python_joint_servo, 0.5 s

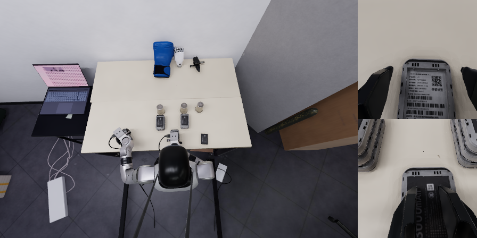R joints -16 -3 54 -18 41 32 -74, 253 5 25, 83 -1 -56, -1 -100 0, 23. L joints -2 41 14 -7 -66 37 43, 282 375 39, 64 50 -58, 62 -79 0, 73. Camera 0 -15 1006, 35 -2 -94, -6 -100 0
right.servo_j([-0.271, -0.060, 0.935, -0.318, 0.715, 0.561, -1.295])
right.gripper.move(0.023)
left.servo_j([-0.040, 0.721, 0.252, -0.129, -1.152, 0.640, 0.749])
left.gripper.move(0.073)

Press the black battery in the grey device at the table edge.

right.servo_j([-0.307, -0.051, 0.884, -0.335, 0.775, 0.633, -1.311])
right.gripper.move(0.064)
